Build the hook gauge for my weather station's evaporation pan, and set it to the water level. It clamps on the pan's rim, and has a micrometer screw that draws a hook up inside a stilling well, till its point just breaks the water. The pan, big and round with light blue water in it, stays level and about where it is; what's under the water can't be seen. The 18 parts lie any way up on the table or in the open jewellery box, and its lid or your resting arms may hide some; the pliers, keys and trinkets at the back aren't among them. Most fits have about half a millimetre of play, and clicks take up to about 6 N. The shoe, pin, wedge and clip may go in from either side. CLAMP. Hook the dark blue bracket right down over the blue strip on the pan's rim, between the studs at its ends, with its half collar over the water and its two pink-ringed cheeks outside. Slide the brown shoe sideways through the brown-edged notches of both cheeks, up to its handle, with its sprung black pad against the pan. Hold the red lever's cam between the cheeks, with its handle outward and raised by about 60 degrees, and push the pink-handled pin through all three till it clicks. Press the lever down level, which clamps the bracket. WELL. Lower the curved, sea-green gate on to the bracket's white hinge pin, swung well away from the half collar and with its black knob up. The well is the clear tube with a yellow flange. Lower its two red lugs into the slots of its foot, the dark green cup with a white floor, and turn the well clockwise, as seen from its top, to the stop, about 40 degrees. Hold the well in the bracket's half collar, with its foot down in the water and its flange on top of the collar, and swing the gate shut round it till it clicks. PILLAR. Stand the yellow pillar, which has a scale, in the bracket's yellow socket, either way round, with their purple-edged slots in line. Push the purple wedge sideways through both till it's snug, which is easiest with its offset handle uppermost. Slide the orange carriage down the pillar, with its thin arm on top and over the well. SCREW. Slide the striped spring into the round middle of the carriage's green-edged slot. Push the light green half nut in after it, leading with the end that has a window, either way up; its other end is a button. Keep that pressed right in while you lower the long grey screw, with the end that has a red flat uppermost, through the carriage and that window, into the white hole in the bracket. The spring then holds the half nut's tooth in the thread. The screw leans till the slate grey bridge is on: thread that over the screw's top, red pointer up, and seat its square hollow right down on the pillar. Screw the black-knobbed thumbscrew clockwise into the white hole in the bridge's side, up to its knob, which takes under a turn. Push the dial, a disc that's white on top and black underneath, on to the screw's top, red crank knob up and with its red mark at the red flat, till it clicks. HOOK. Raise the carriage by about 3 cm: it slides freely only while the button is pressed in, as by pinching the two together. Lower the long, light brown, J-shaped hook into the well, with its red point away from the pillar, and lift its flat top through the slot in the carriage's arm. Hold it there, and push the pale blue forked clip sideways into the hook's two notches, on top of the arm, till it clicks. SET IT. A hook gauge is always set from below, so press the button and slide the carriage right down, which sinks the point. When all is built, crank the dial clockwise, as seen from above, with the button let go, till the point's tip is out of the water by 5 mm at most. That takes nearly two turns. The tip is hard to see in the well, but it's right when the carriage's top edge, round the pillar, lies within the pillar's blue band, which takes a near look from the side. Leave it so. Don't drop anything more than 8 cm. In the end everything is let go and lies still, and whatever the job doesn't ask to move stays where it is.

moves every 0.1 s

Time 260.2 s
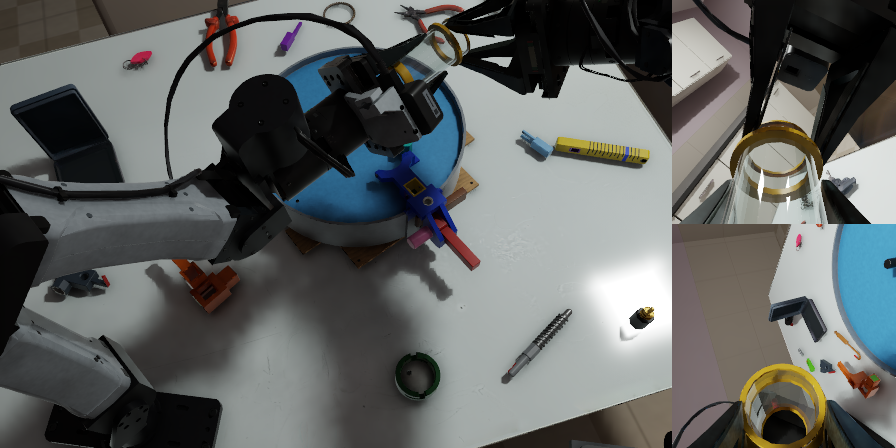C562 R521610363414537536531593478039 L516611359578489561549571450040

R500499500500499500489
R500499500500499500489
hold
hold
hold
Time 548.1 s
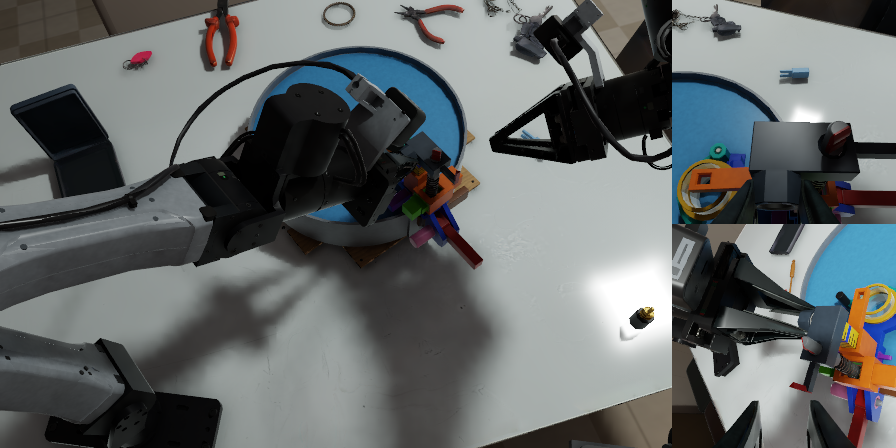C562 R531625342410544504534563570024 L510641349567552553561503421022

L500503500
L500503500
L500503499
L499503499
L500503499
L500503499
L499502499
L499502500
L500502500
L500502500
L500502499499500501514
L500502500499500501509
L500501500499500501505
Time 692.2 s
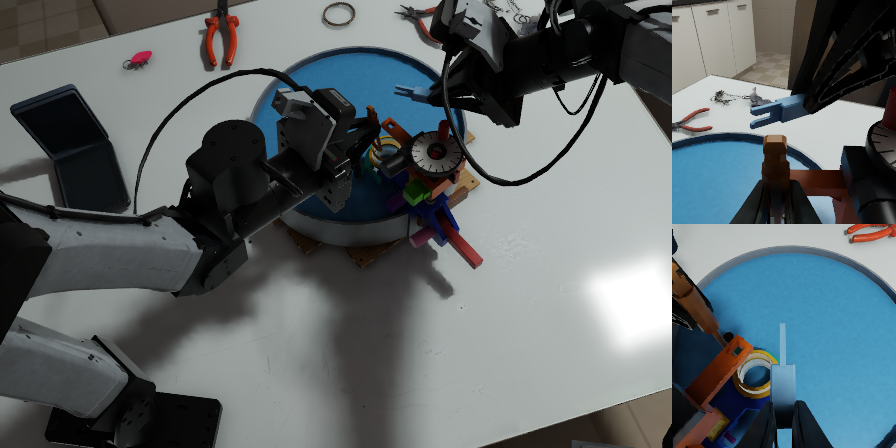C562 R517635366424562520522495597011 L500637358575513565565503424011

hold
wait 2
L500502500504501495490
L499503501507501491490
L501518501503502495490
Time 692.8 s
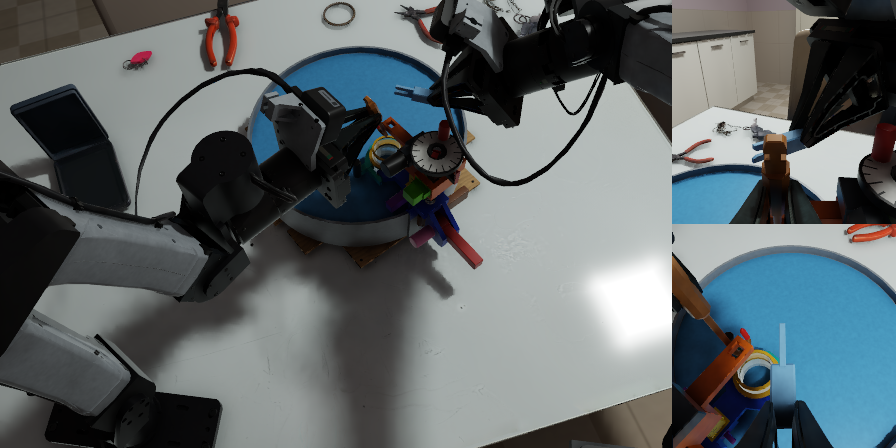C562 R517635366424562520522495597011 L501632358576499565565504424011

L502529501497502501490
L502521502497501502490
L502515502498500502490
L502515502
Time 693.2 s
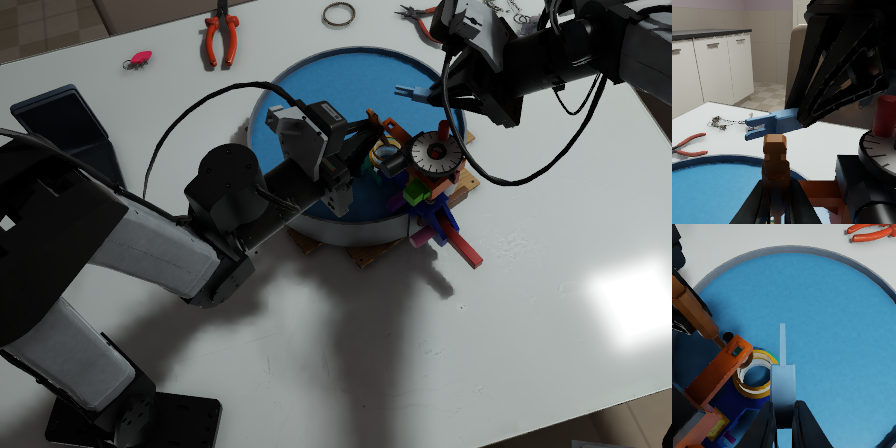C562 R517635366424562520522495597011 L501637358576499564564503424011

L502515502497500502490
L502517502497500502490
L502516502
L502517502498500502490
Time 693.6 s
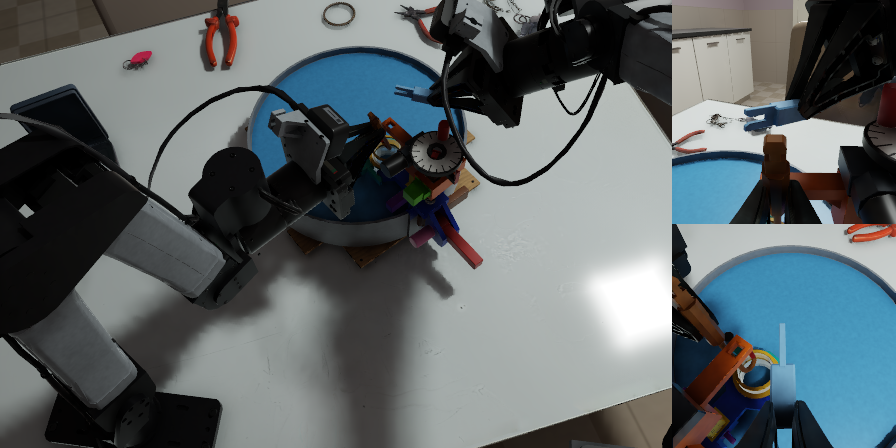C562 R517635366424562520522495597011 L502639358576499564564502424011

L502514502498500502490
L501511502498500502490
L501509501498500502490
L501508501
L501508501
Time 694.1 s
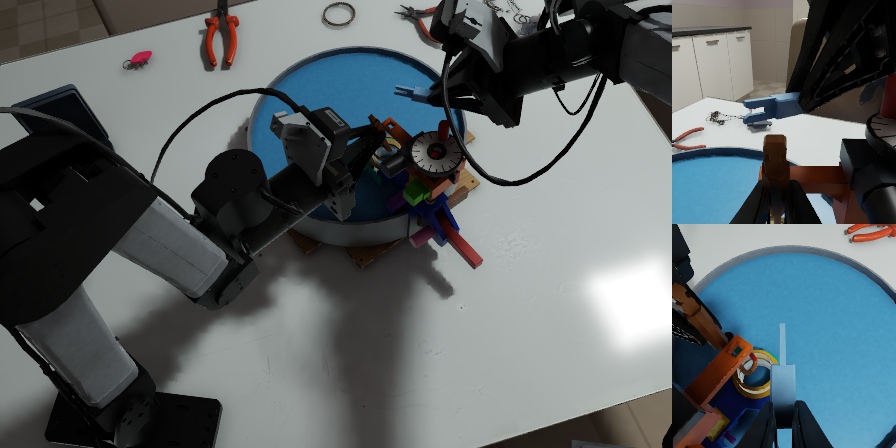C562 R517635366424562520522495597011 L502640359576500564564502424011

L501508501
L501506501
L501502501
hold
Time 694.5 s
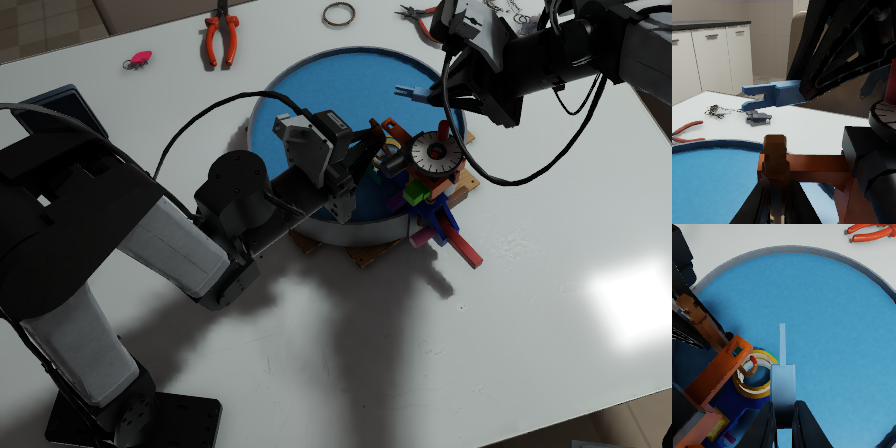C562 R517635366424562520522495597011 L502642359576501564564502424011

L502504501499499501490
L502508502499498502490
L502512504498496503490
L503512504498496503490
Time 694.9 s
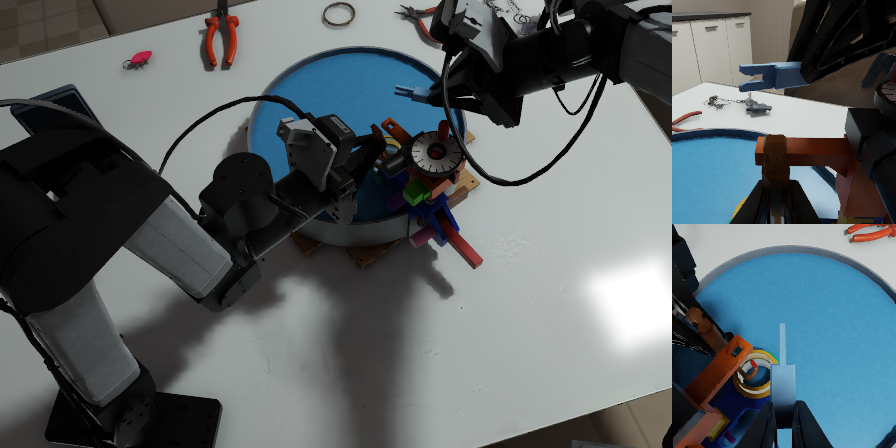C562 R517635366424562520522495597011 L502645359576505565565502424011

L503507504499496501490
L502504505500496501490
L503503505500496501490
L504502505500496501490
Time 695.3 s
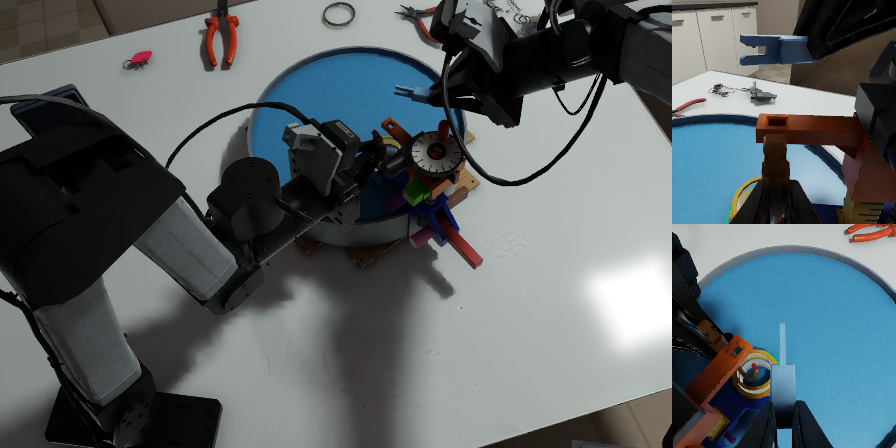C562 R517635366424562520522495597011 L502649359574508567567501426011

L504503505499495502490
L504505505498494503490
L504502505498495502490
L503498504500497501490
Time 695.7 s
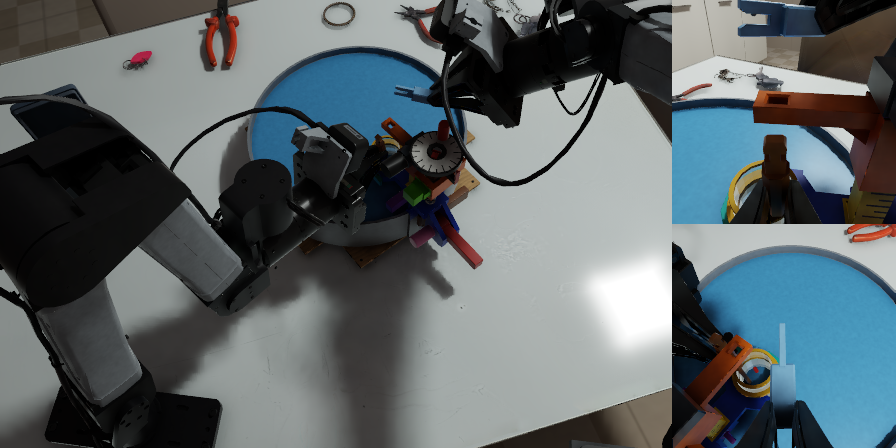C562 R517635366424562520522495597011 L503652360571514569570502429011

L503494504
L503493503
L503493503
L502493503
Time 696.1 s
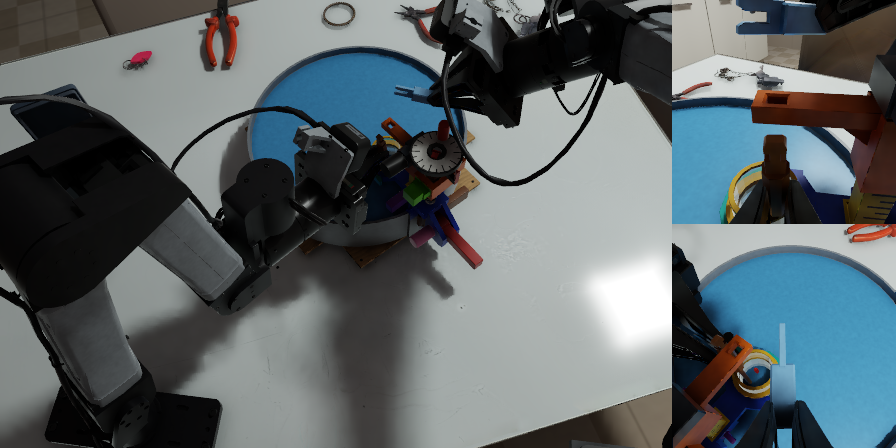C562 R517635366424562520522495597011 L503652360570514570570502429011

L502493503
L501494503
L501494502
L501494501
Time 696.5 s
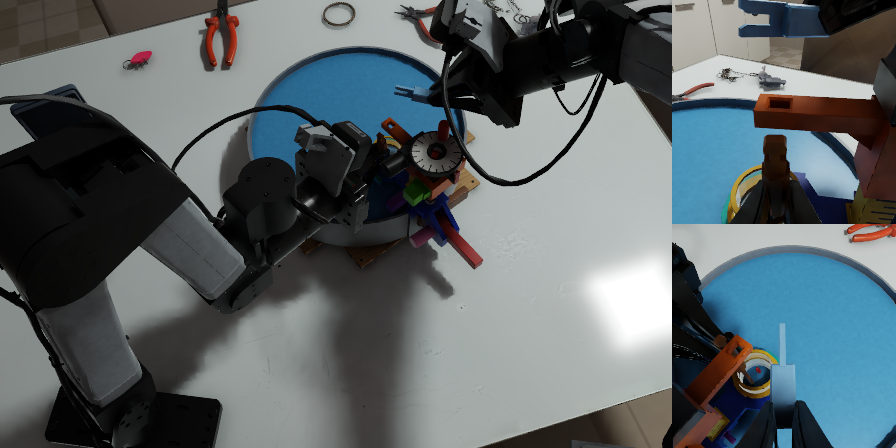C562 R517635366424562520522495597011 L503652360570514570571502429011

L501495501
L501495500
L500496500
L500497500
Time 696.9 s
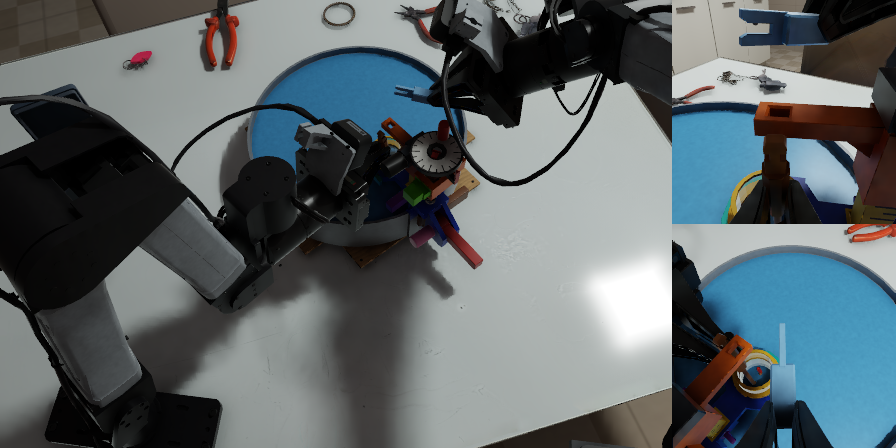C562 R517635366424562520522495597011 L503651361570513571571502430011

hold
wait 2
L501502501499496500490
L501505502499492501490
L501505502499492501490
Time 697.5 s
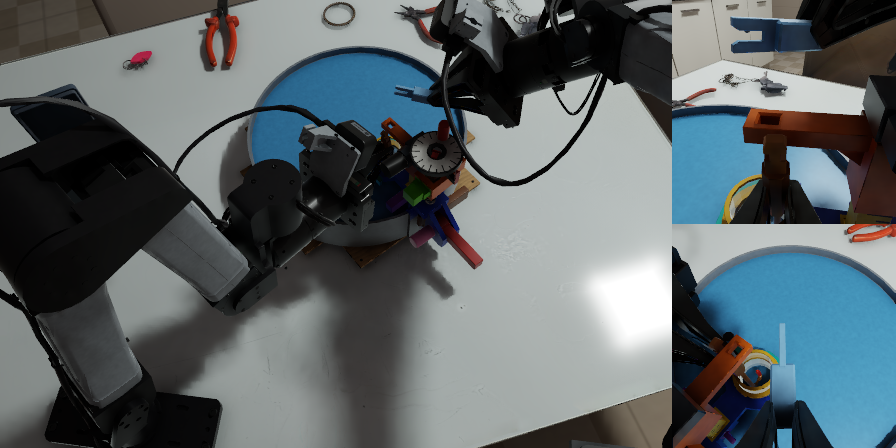C562 R517635366424562520522495597011 L504650360568512572573503431011

L498509505495492503490
L497513506491491505490
L498508506490498506490
L500500506492505505490
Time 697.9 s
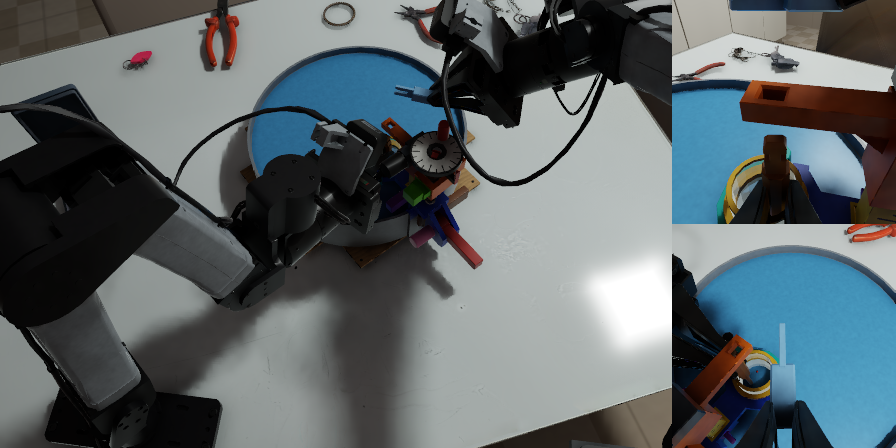C562 R517635366424562520522495597011 L504654361563524574576503435011

L502496505495513504490
L503496504497519503490
L505498500499516502490
L506499496500512501490
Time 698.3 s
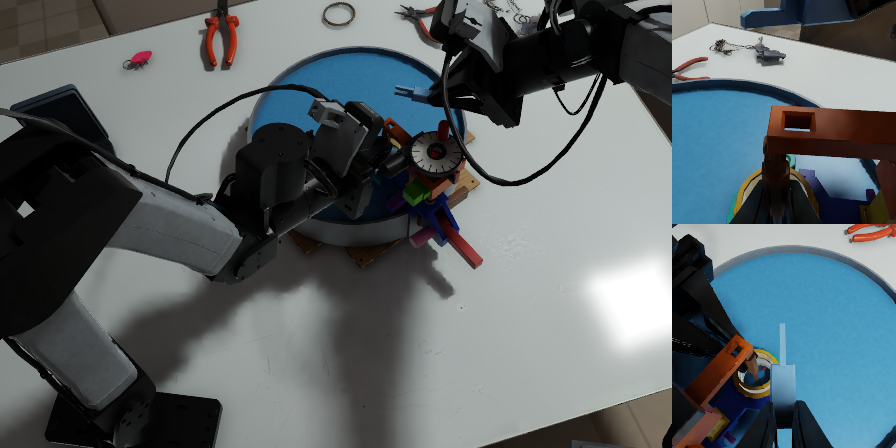C562 R517635366424562520522495597011 L504653363570529566568502427011

L504500495500508501490
L502501498500505501490
L500500500501503501490
hold
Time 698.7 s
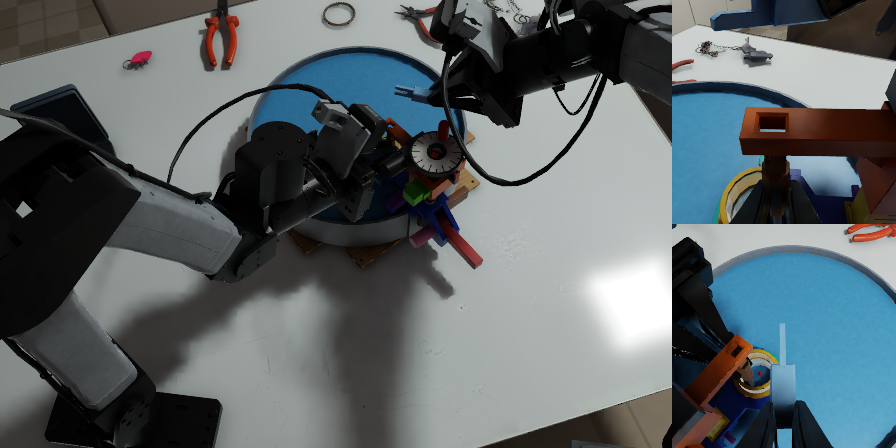C562 R517635366424562520522495597011 L505653362572529563565502424011

hold
hold
hold
hold
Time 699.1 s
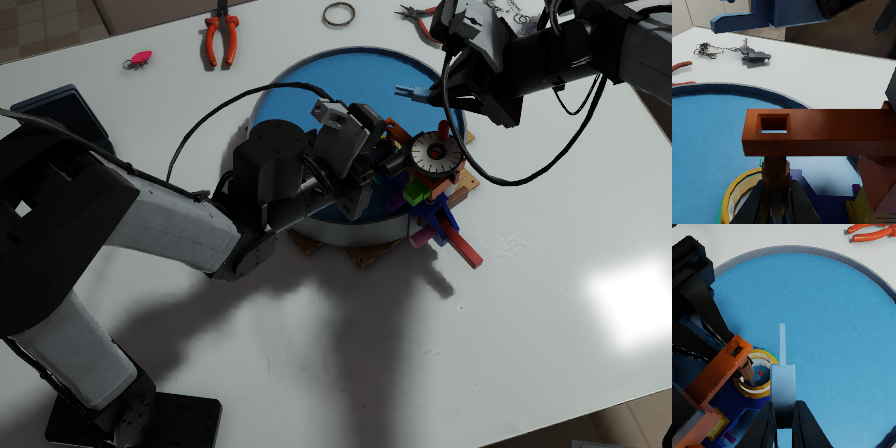C562 R517635366424562520522495597011 L505653362573529562564503423011

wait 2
L500500500
L501499499499500501490
L501498499
L501494499500499501490
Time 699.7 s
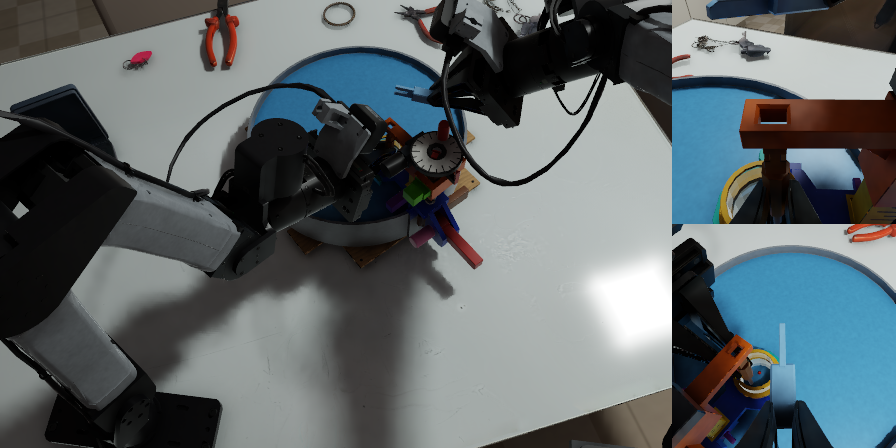C562 R517635366424562520522495597011 L505654362573532561564503423011

L502493499
L502492499
L501492500
L501494500
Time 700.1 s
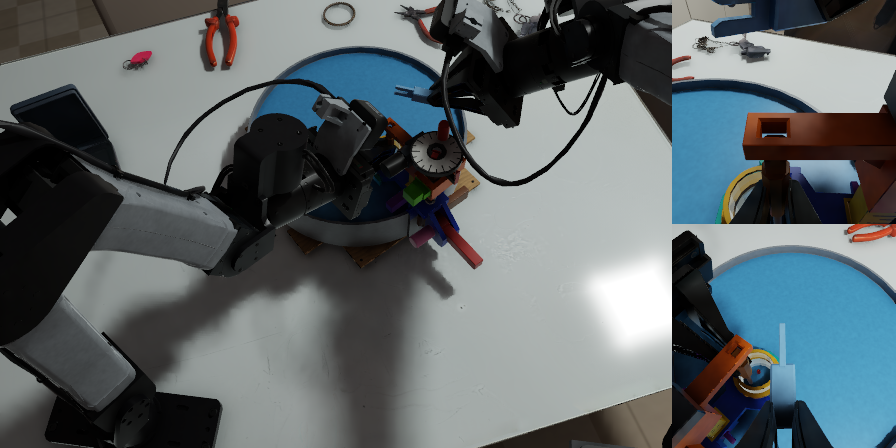C562 R517635366424562520522495597011 L505653362572532561564503423011

L501495500
L501497500
L501498499
L501498499
L501498499
L500498500
hold
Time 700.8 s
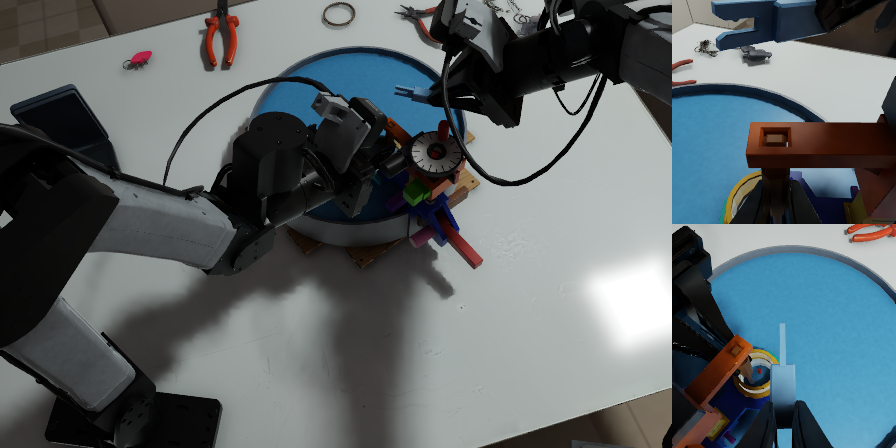C562 R517635366424562520522495597011 L505651362572531561564503423011

L501496500
L501494500501500500490
L502490500
L502488500
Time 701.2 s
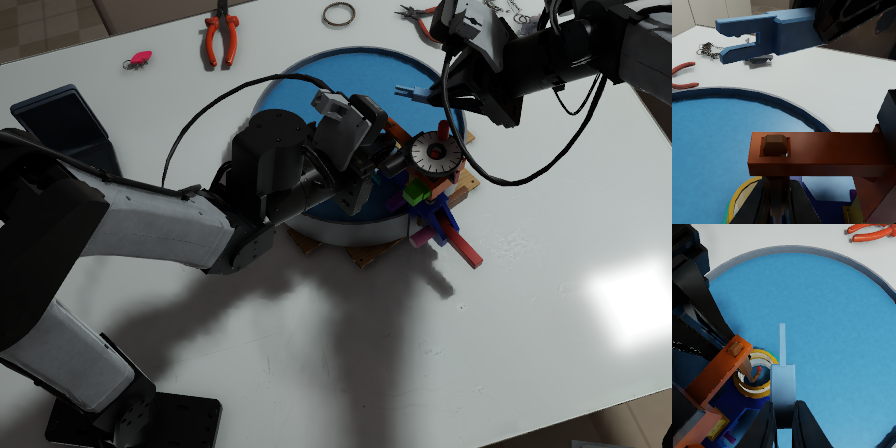C562 R517635366424562520522495597011 L505650362572531562564503424011

L502491500
L502494500
L502496501
L502496501
L502496500
L502496500
L502496501
L502496501
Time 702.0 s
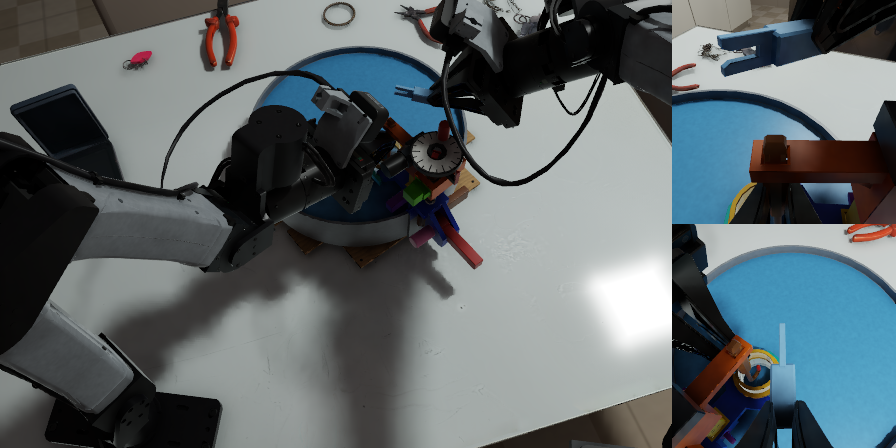C562 R517635366424562520522495597011 L505649362572532562564504424011

L501496500
L501497500
L501497500
L501497500
L501497500
L501497500
L501497501
L501497501
L501497501
L500498501
L500497501
L500498501
L500498501
L500498501
L500498501
R504494506507498503490 L500498501
R507488512513496506490 L500498501
R506488516518494508490
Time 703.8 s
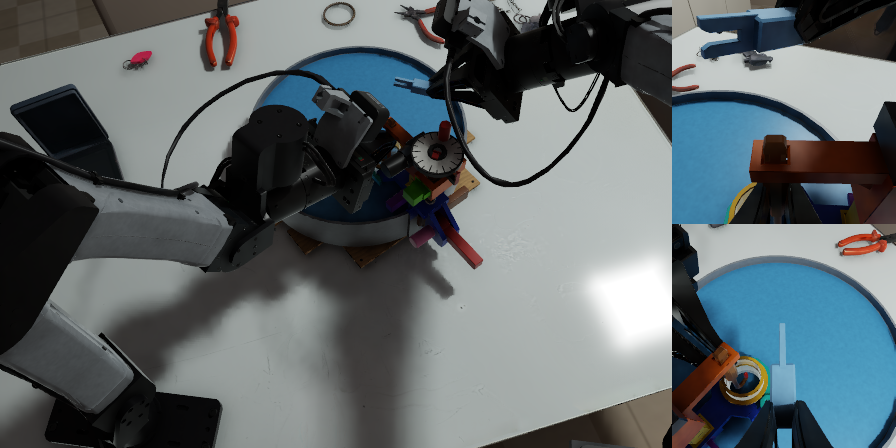C562 R517634369421557524521487597011 L505649362572532562564504423011

R505490518521492509490
R502494516521491508490
R500498514520490508490
R501502512519490507490
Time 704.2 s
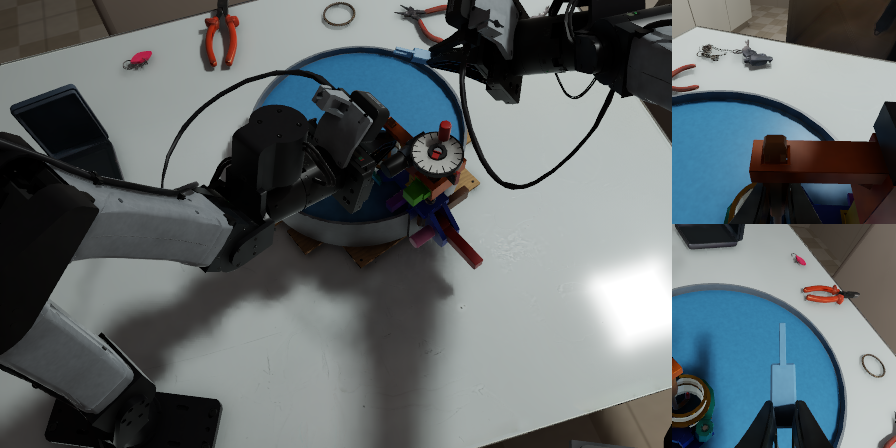C562 R517630376414541531516463592011 L505649362572532562564504423011

R502504511520490506490
R503504509520490505490
R503504508520490505490
R504505505521490505490
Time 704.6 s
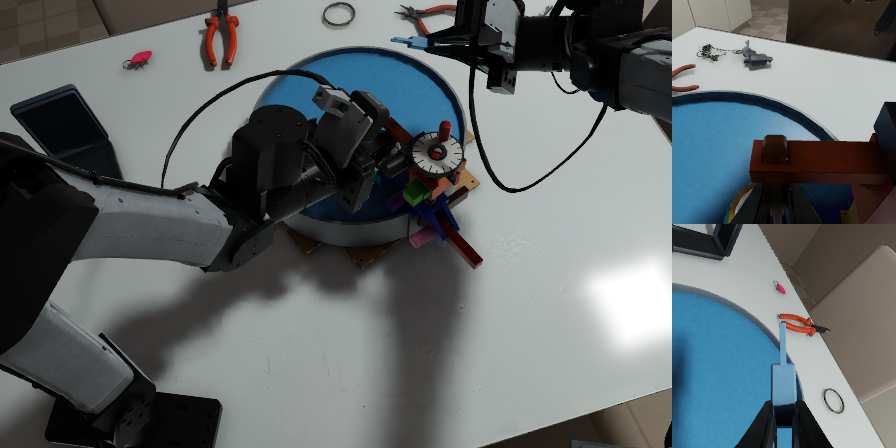C562 R516630381409527532511442580011 L505649362572532562564504423011

R505505503521491504490
R506507500520491503490
R506508500520491502490
R507509498521491502490
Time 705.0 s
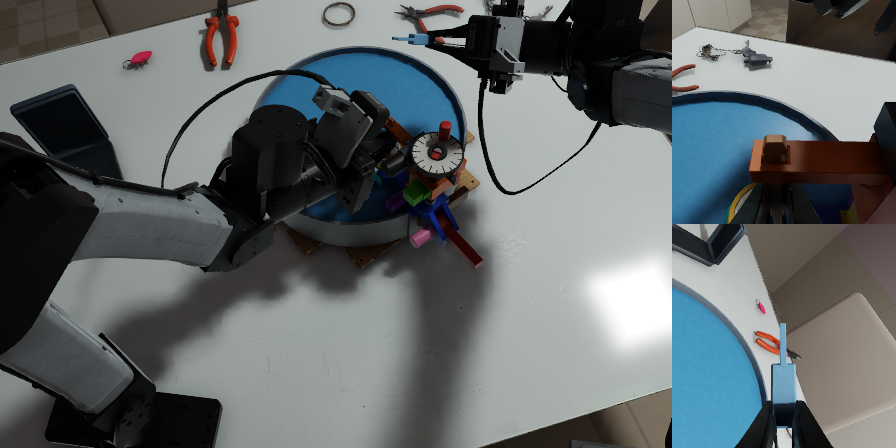C562 R517630382405514529508423563011 L505649362572532562564504423011

R507511496521491502490
R508512494520492501490
R508513493520492501490
R509514491521492500490
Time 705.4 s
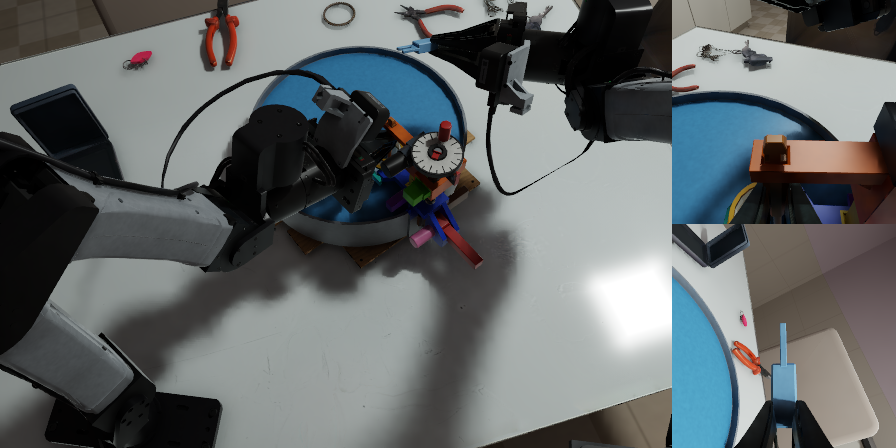C562 R518632381403504523506409540011 L505649362572532562564504423011

R510516490521493500490
R510517488521493500490
R510518488520493499490
R510520486520494499490
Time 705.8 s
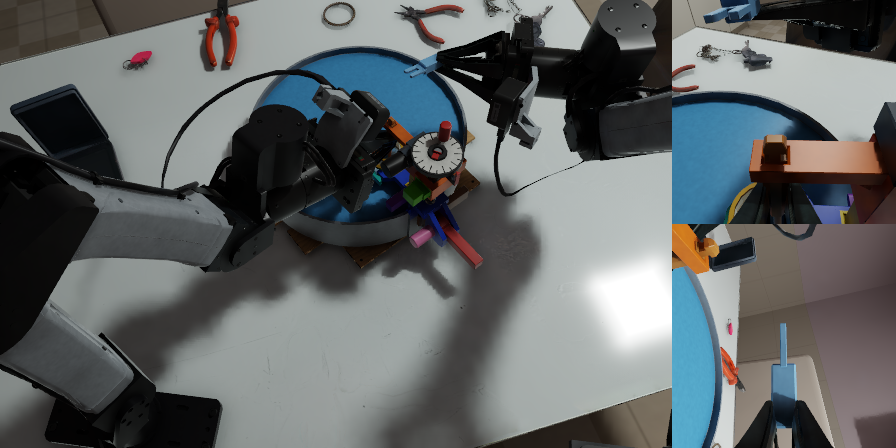C562 R519635377401498516504402518011 L505649362572532562564504423011

R511519485521494499490
R504517486513496499490
R498513489505498498490
R494507492
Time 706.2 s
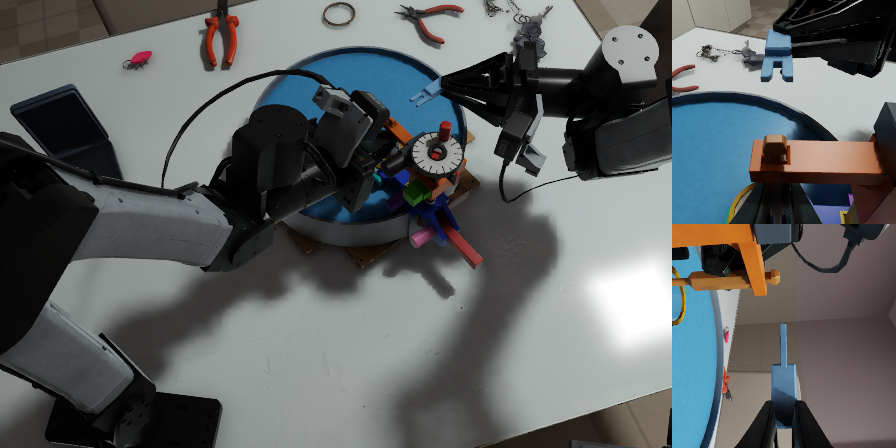C562 R521640372400497509503400501011 L505649362572532562564504423011

R493502493504500500490
R494497496504501500490
R493496496
R492496496
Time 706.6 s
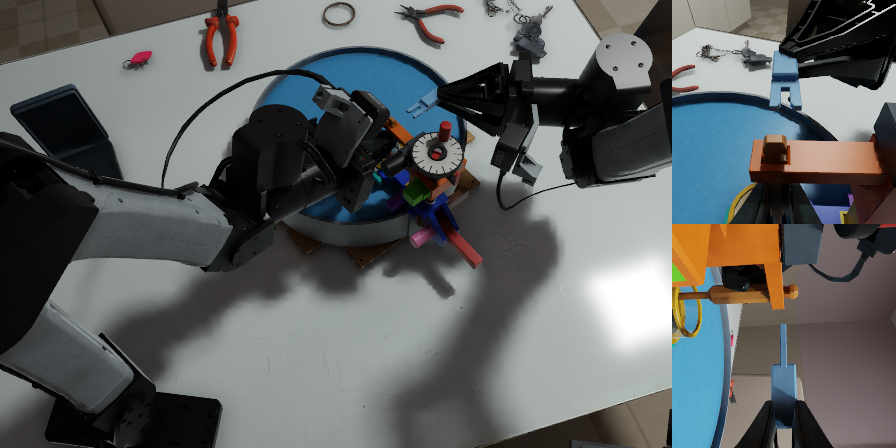C562 R519642370400498508502400501011 L505649362572532562564504423011

R492493496503502501490
R491491497503502501490
R493490499503502501490
R496489501503503501490
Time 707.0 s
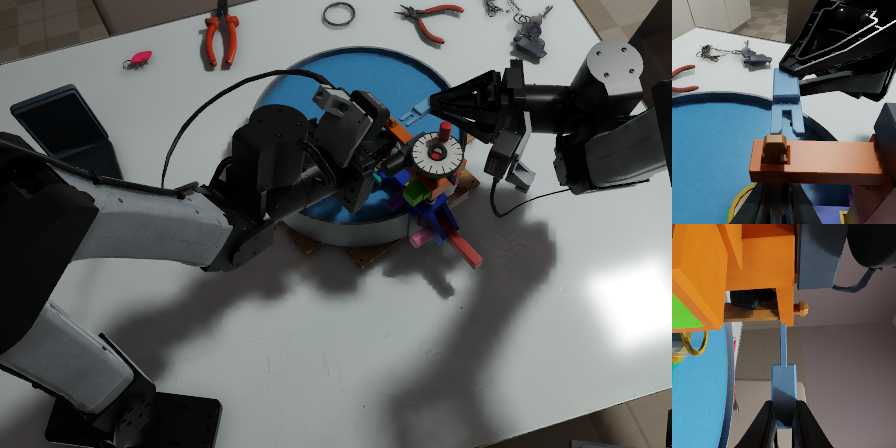C562 R517643368400498507502400501011 L505649362572532562564504423011

R498488502504503501490
R498488502504503501490
R498488502504503501490
R498488502504503501490
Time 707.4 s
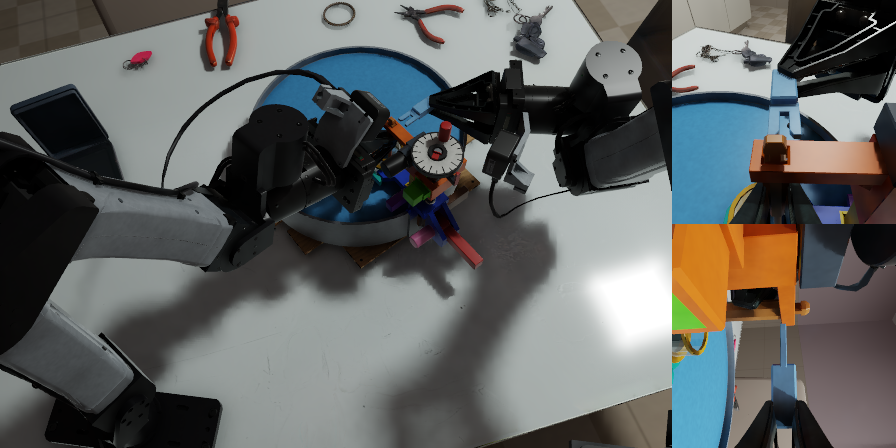C562 R517643368400498508502400501011 L505649362572532562564504423011

R499488501504502501490
R499489501503501501490
R499492500
R500497500
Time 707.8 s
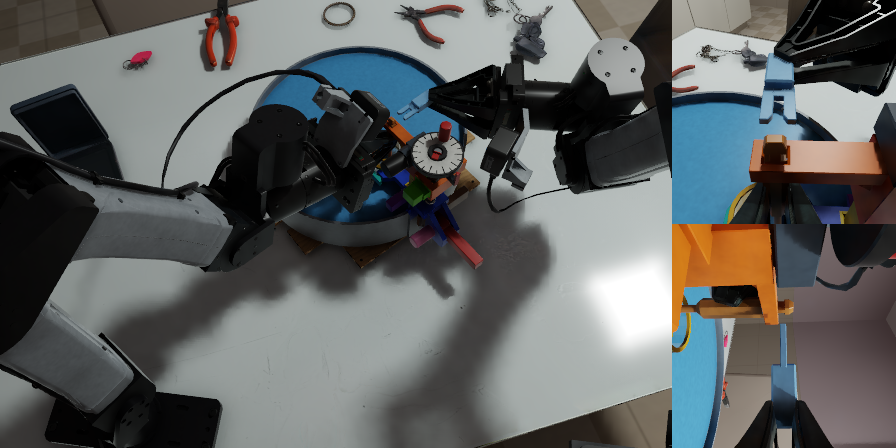C562 R517641369401497509503400498011 L505649362572532562564504423011

hold
hold
hold
R499500499500500499490
R498499498500501498490
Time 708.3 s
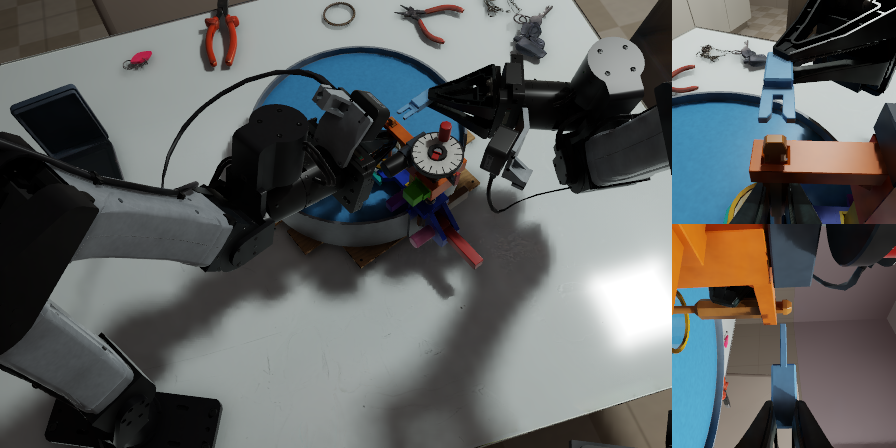C562 R517641369401497510503400500011 L506649362572532562564504423011

R497499496
R496499496504501498490
R496502497503501499490
R497503498503501499490
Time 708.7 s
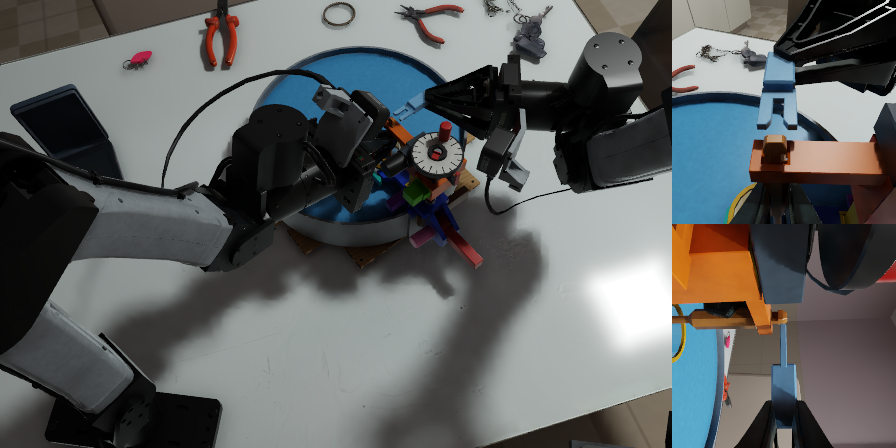C562 R516640367401498510501400499011 L506649362572532562564504423011

R498503499
R500502499
hold
R500502499
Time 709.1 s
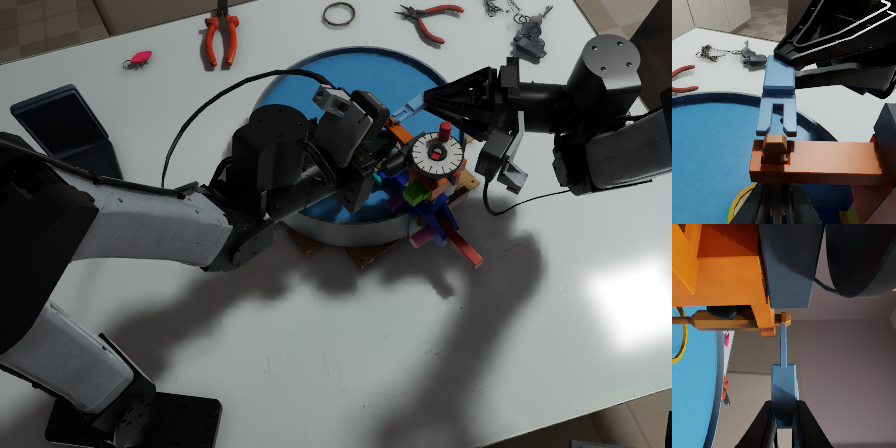C562 R515640367401499511501400497011 L506649362572532562564504423011

hold
hold
hold
hold
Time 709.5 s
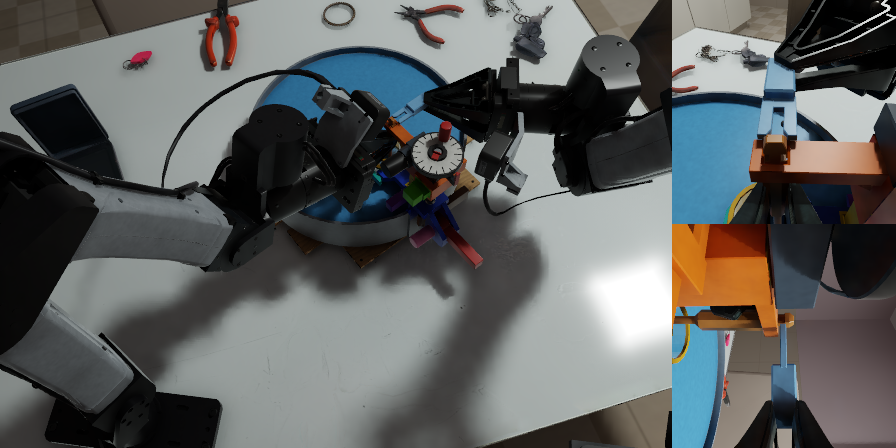C562 R515641367401499511501400497011 L506648362572532562564504423011

hold
hold
R500501500
R499502500
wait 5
R499501500
R499501499
R498501498
R497501497
R496500497
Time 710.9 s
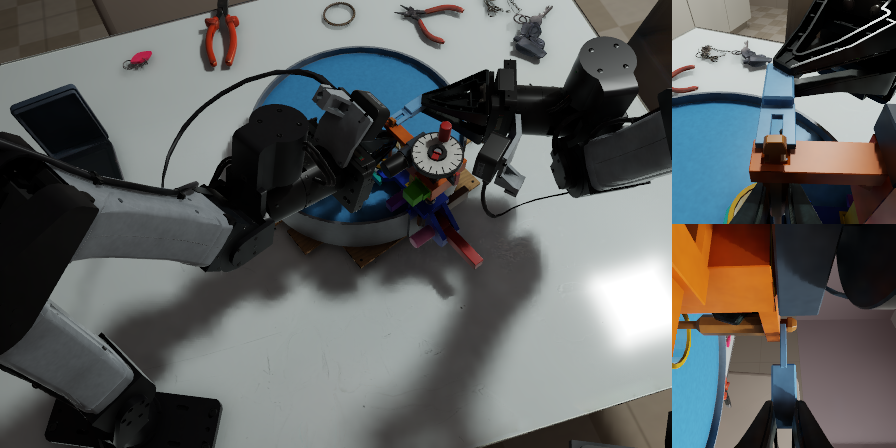C562 R515641367401499511501400497011 L506648362572532562564504423011

R495500496
R496500496
R497500497
R497500497
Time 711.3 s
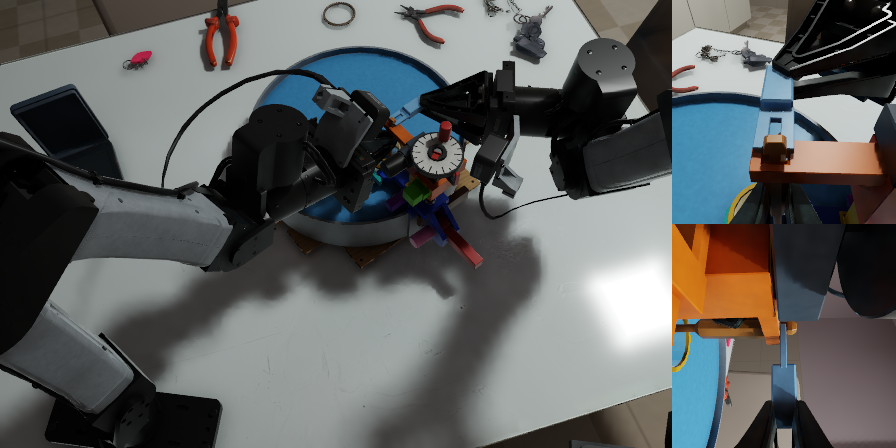C562 R514641366401499512501400497011 L506648362572532562564504423011

R497500497
R497500497
R497500497
R497500497
R498500497
R498500498
R498500498
R498500498
R498500498
R498500498
R498500498
R498500498
hold
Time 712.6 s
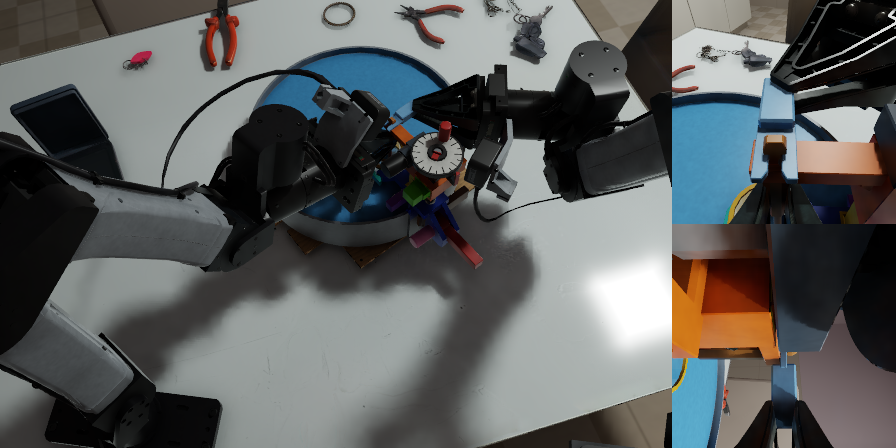C562 R512641365400499509501400497011 L506648362572532562564504423011

R506500504
R507501504
R507500504
R502500501498500500490
R499500499
R498499499497500501490
R496499497
R495500495497499500490
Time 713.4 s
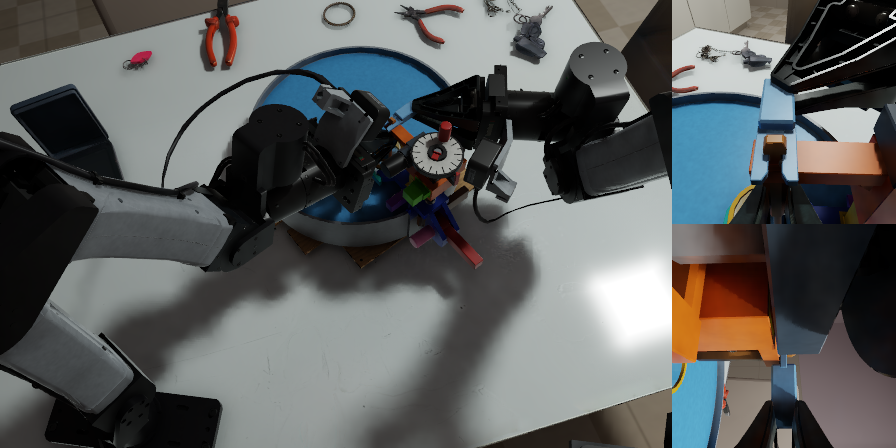C562 R512641364400499510501400497011 L506648362572532562564504423011

R495500495
R495499495
R496499496
R496499496
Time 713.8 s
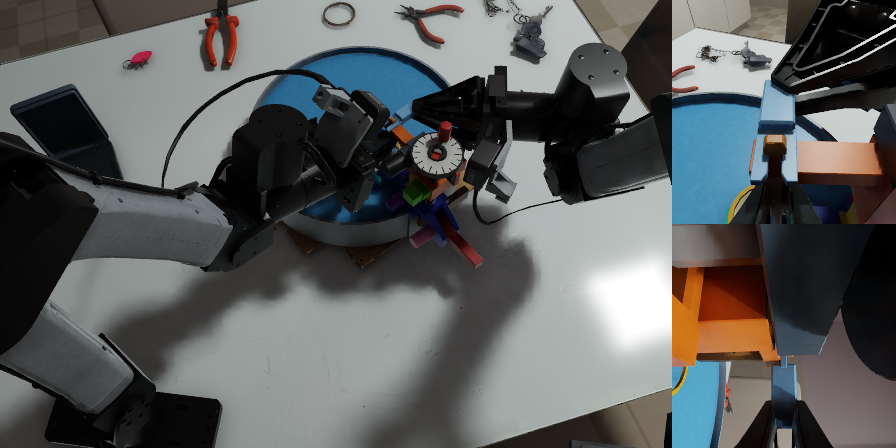C562 R512641364401499511501400498011 L506648362572532562564504423011

R496499496
R496499496
R496499497
R496499497
R496499497
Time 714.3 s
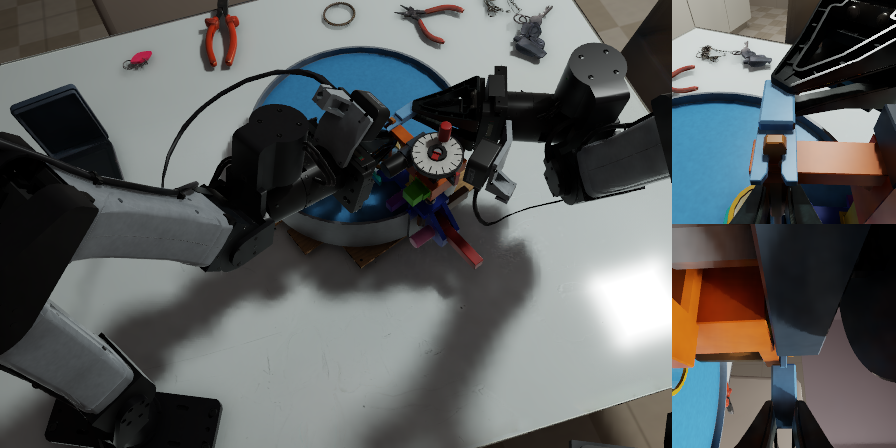C562 R512641364401499511501400499011 L506648362572532562564504423011

R496499497
R496499497
R496499497
R496499497
R497499497
R497499497
R497499497
R497499497
R497499497
R497499497
R497499497
R498499498
R498499498
R498499498
R498499498
R498499498
R498499498
R498499499
R498499498
R498499498
R498499498
R498499499
R498499498
R498499498
R498499498
R498499498
R498499499501499500514
R498499498501499500509
R499499499501499500506
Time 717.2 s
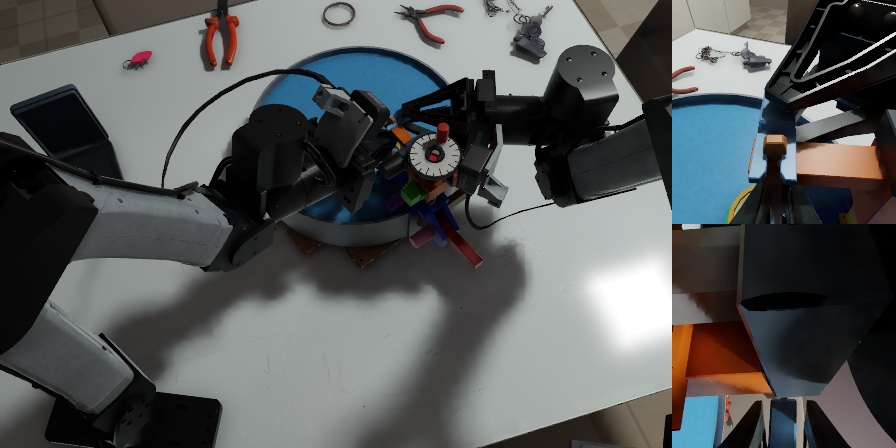C562 R509641362400499507501400499020 L506648362572531562564504423011

R510500508500503500500
R510500507500503500500
R510500507500503500500
R507500506
R507500505
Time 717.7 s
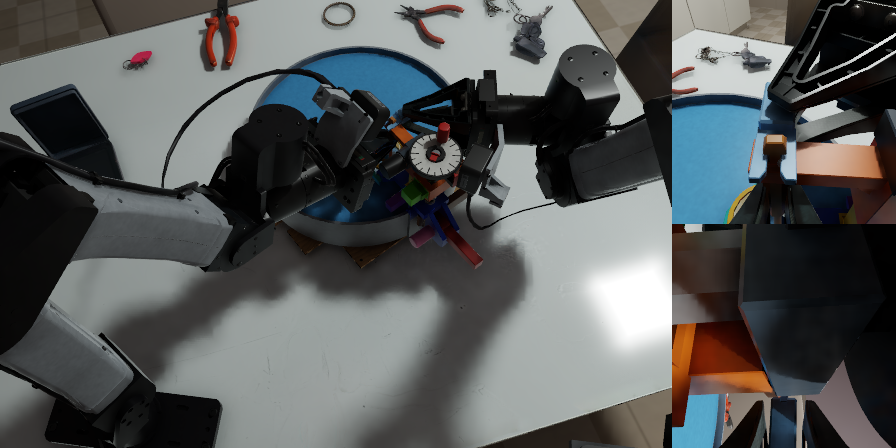C562 R509641362400499507501400499020 L506648362572531562564504423011

R506500506
R505500506
R502500504
R501500503
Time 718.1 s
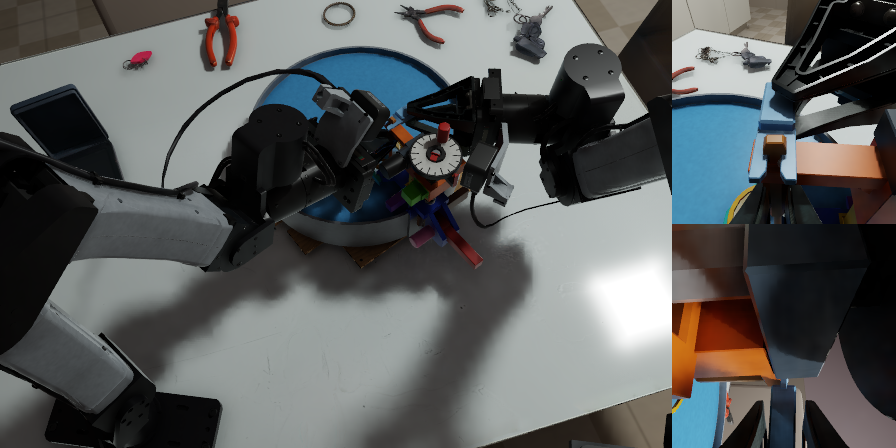C562 R510641363400499508501400499020 L506648362572531562564504423011

R500500502
R500500502
R500500502
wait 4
L500501500500500500514
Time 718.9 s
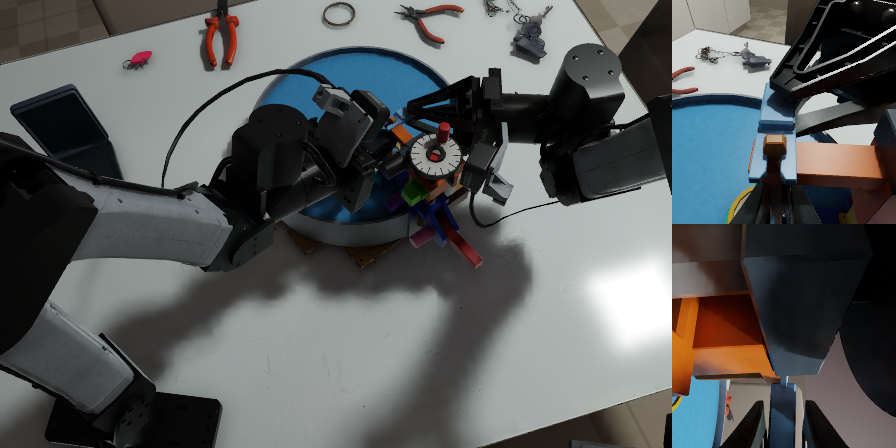C562 R510641363400499509501400499020 L506648362572531562564504423012

L500501500500500500509
L500502499500500500506
L499506498
L499506498
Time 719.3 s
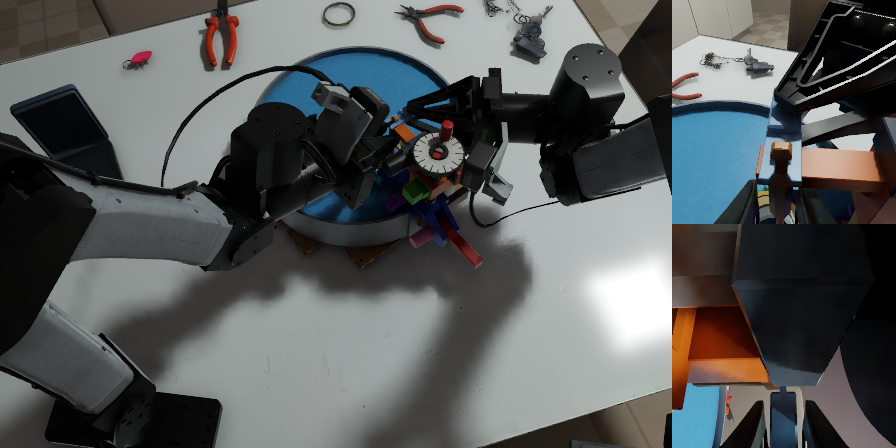C562 R510641363400499509501400499020 L506647363572529563565504424020

L499506499
L499506498
L499506498
L499506498
L499506499
L499506499
L499506499
L499505498
L499506498
L499505499
L499506499
L499505499
L499505498
L499505498
R510500507 L489502491
